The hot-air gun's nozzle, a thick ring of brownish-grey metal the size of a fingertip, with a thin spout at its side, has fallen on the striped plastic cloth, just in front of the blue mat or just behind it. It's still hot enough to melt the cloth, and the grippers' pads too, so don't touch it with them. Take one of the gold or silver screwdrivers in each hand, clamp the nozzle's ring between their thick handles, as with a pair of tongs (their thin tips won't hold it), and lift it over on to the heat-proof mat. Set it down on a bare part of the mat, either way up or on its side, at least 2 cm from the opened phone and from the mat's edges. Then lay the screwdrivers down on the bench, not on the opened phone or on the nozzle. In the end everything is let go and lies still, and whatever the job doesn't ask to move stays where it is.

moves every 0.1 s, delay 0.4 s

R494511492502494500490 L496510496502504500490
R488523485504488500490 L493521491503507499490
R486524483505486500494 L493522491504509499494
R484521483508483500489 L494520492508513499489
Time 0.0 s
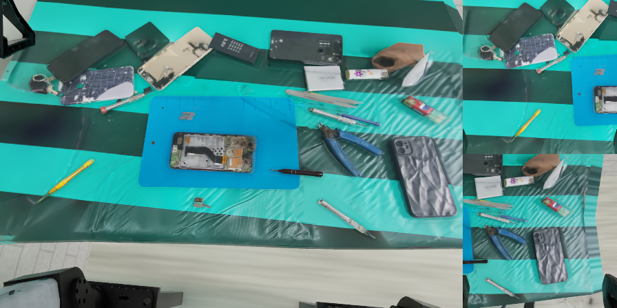C568 R570569300505589546599500489098 L432567310502588547600501494098

R483520487511481500489 L494521495511517499490
R484522488509481500494 L494522495511516499495
R482523487509480501490 L495523495512518499489
R481523488510478501490 L495523496513521498489
R481523487509480502494 L496522496512520498494
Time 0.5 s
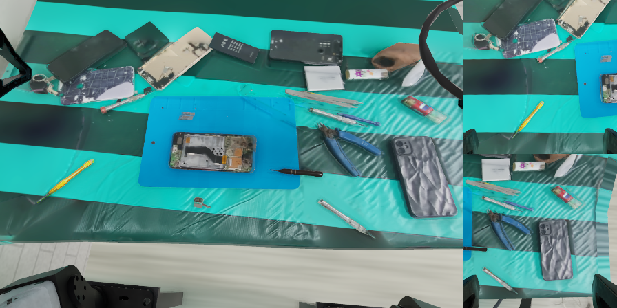C568 R566580291499588548600500502078 L428579304506589546599499488079

R479523486509478502489 L496523496512521498490
R478524485510477502489 L497525496513522498490
R479524486509479503494 L498523495513520498494
R478525485509478503489 L498525495513521498489
R478526485510477504490 L499527496513522498489
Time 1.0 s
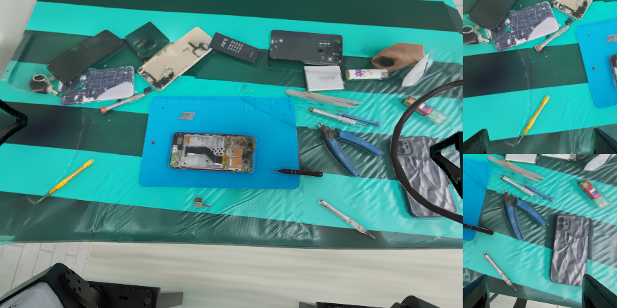C568 R561591284488584553597500522063 L423592298517585549596496474064

R479525486509478504495 L498526496512520497494
R479528486508477505489 L500529496512520497489
R477528486509476505489 L500529496513520497490
R478527486509478505494 L501528497512519497494
R479529487509478506500 L501529498512518496500
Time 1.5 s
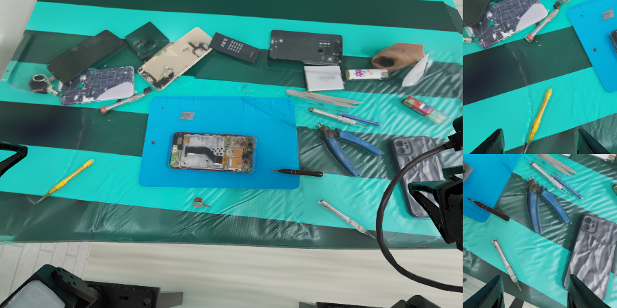C568 R556604276474580555591500542048 L419606293529581551590494457048

R481528490509478506500 L502526500512517497500
R483528491508479506500 L503525500511515496500
R486517495508484505500 L504515501510511497500
R489512498508487504500 L505510503509509497500
R491510500507489504500 L506507503508507497500
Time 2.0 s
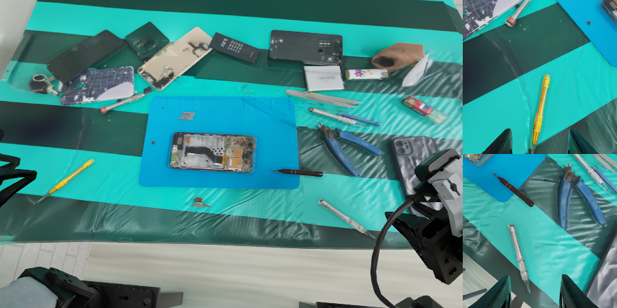C568 R552617270459575551579500562037 L416620290543576549580494440038

R491512499505490506500 L507508503507505495500
R491511498504492506500 L507507502505504495500
R492508498505493505500 L507505502505503495500
R491505498505494505500 L507503502505502495500
R491504499504495505500 L507503501504502494500
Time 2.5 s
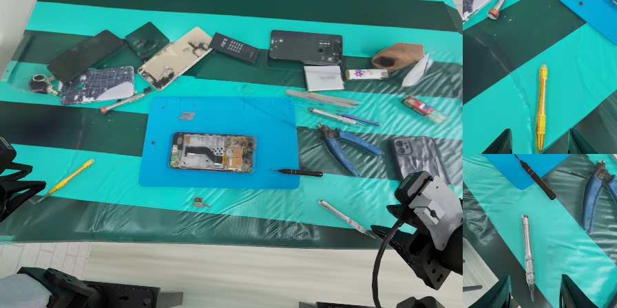C568 R551626269449573547567499574037 L416627290549573548572498430038

R491505498503495506500 L508503501504502494500
R491505498502496506500 L507502501504502493500
R490502497502497506500 L507499501503501494500
R490499497502499506500 L508497501503500494500
R490496497501500506500 L507495501503499495500
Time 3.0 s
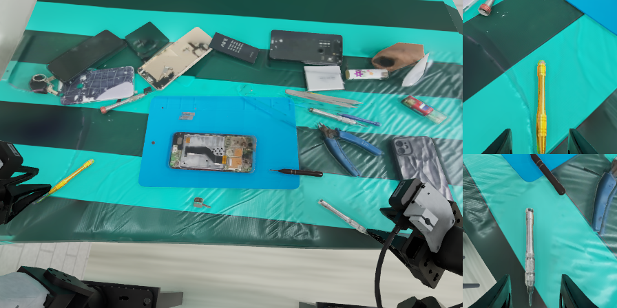C568 R551630269445571545561498579037 L416631290551572547569499427038

R490496497500500507500 L507495501503499495500
R490495497500500507500 L508495501503499494500
R490495497500500507500 L507495500502499494500
R491496496500500506500 L507496500501499495500
R492497496499500505500 L506498499500500496500
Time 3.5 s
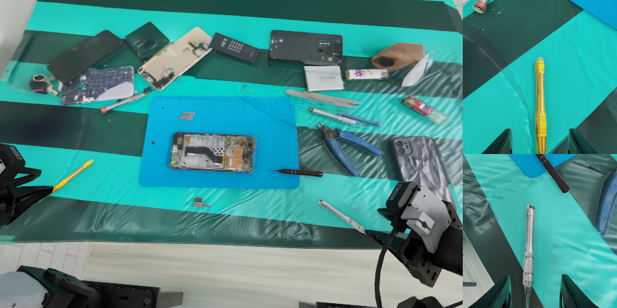C568 R551632269444571544559496581037 L416632291552571547568500426038

R494499496498500504500 L504499499
R497499498 L502500499
hold
hold
hold
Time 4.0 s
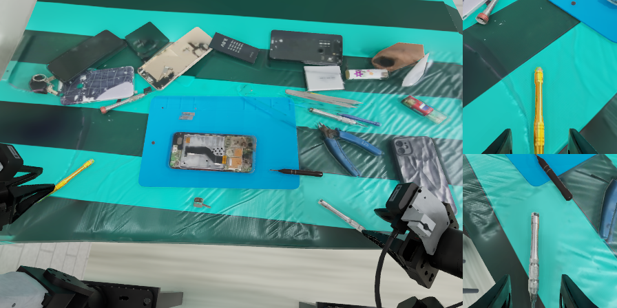C568 R549631269441567545559499581037 L417631291555568549568498427038

hold
R501509501500501499500 L498509502
R500517501 L498516503
R500521502 L497521504
R503515504 L497516504
R506512506503502497500 L495513504501500503500
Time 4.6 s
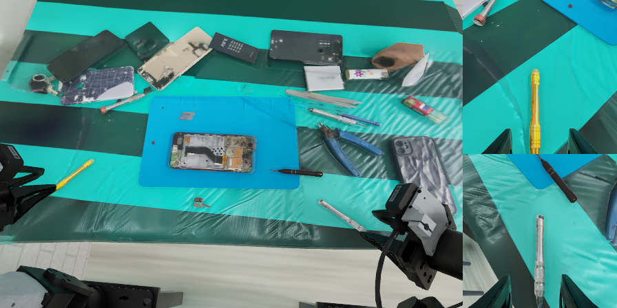C568 R548631268440567544559501581037 L418631291556567549568497427038

R505512506503501497500 L495512504501500503500
R503513504 L497513504
R503512505 L498513503
R504510505502501498500 L498511503
R504510505501501498500 L497510503
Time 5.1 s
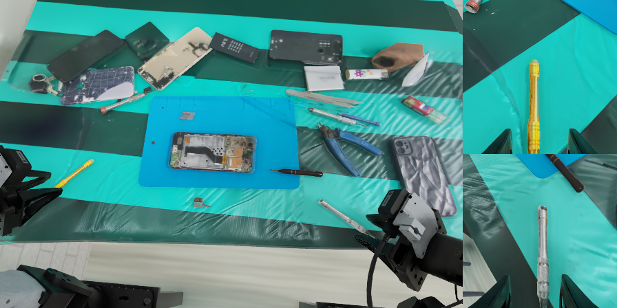C568 R548637268440567544560502580037 L417637291556567548568496427038

R503510504 L497511503
R503508504 L498509503
R502506503 L498506502
R502503503 L498504502
R502503502 L498503502
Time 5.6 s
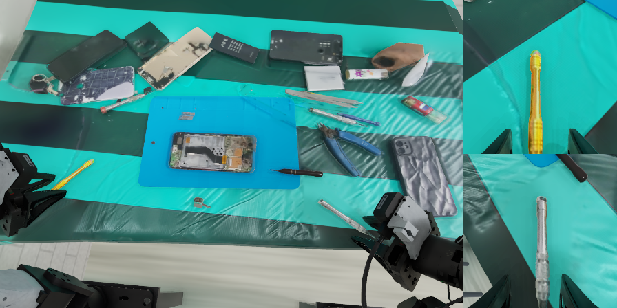C568 R548641268440567544560501580037 L417640291556567548568496426038

R502503502 L498503502
R502503501 L499503502
R501503501 L499503501
R501503500500501499463 L499503501499500502463
R501503499499500499463 L499503500499500502463
